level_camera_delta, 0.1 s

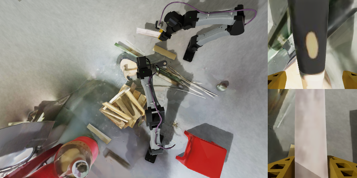R 184 877 532, -54 83 12, 22 0 98, 35. L 59 949 300, 2 91 41, 22 40 -89, 68. Camera 1007, 0 99 16, 100 0 0

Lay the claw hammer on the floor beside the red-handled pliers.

R502498499500500500465 L494513510500500502501
